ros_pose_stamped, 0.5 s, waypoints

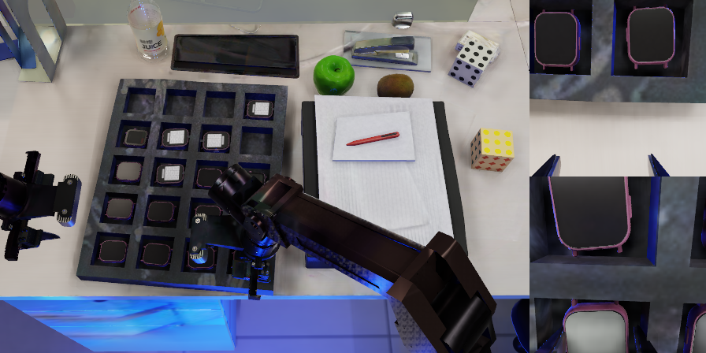R 288 31 30, 1 20 -98, 100 -6 0, 40. L 341 345 76, 7 -35 -93, -99 7 -10, 50. Camera 1 0 914, 45 0 -90, 0 -100 -1
right_pose: {position: {x: 0.2879, y: 0.0311, z: 0.0296}, orientation: {x: -0.724, y: -0.683, z: -0.073, w: 0.069}}
right_gripper: {position: 0.0399}
left_pose: {position: {x: 0.3406, y: 0.3453, z: 0.0760}, orientation: {x: 0.665, y: -0.724, z: 0.156, w: 0.096}}
left_gripper: {position: 0.0503}

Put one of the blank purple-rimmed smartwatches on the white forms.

right_pose: {position: {x: 0.2875, y: 0.0321, z: 0.0210}, orientation: {x: -0.722, y: -0.684, z: -0.070, w: 0.072}}
right_gripper: {position: 0.0298}
left_pose: {position: {x: 0.3408, y: 0.3453, z: 0.0753}, orientation: {x: 0.666, y: -0.724, z: 0.155, w: 0.096}}
left_gripper: {position: 0.0511}
